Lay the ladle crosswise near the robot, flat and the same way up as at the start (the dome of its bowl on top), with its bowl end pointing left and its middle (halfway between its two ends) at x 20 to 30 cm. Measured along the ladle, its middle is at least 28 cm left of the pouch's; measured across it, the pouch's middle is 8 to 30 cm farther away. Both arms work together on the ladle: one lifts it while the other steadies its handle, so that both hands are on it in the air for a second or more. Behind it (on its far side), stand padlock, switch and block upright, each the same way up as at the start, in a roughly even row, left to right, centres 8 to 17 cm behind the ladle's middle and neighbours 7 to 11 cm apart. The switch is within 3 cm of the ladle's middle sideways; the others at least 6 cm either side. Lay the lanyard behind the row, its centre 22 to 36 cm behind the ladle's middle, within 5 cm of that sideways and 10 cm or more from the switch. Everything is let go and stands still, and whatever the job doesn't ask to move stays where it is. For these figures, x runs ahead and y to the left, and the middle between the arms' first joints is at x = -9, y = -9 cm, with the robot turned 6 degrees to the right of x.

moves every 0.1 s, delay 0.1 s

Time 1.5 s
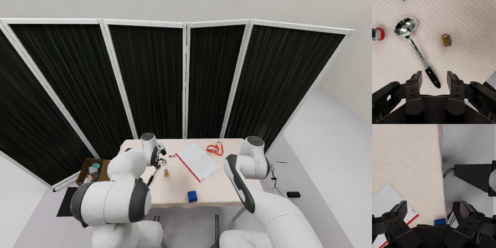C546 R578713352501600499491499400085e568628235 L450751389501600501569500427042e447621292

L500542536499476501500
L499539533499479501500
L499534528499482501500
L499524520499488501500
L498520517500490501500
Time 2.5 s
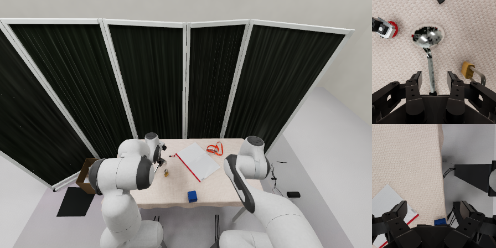C546 R578713352501600499491499400085e568628235 L450767402501600500589499454042e446628314

L497514510500494502500
L498513510500494502500
L498511508500496501500
L499509506500497501500
L499508505
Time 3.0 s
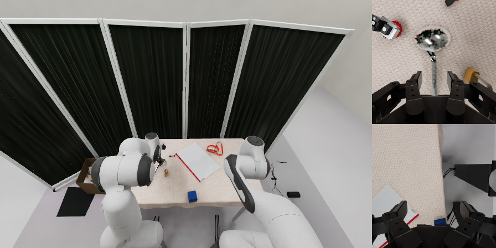C546 R578713352501600499491499400085e568628235 L449769404501600500591499459042e445629317

L499506504
L499506503
L499506503
L500505502
L500504501
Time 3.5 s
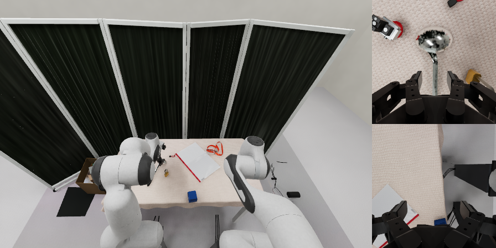C546 R578713352501600499491499400085e568628235 L449770405500600500592500460042e445630318

L500502501
hold
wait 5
L501509500
L501518501500499500500
L501525500
